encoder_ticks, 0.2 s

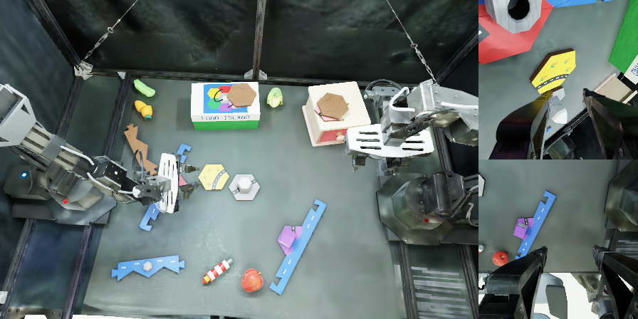R joints -4 -25 15 1 100 87, 3 -246 280, -1 -1 -100, 1 -100 1, 50. L joints -17 -5 57 75 40 112, 42 145 65, 51 -50 -70, 80 -2 60, 32. Camera -271 19 890, 41 1 -91, 5 -100 1
2003,1765,2220,2058,3182,3035,50,1852,1989,2700,2898,2503,3323,32

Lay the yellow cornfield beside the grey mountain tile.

2003,1765,2220,2058,3182,3035,51,1856,2002,2668,2847,2516,3251,33
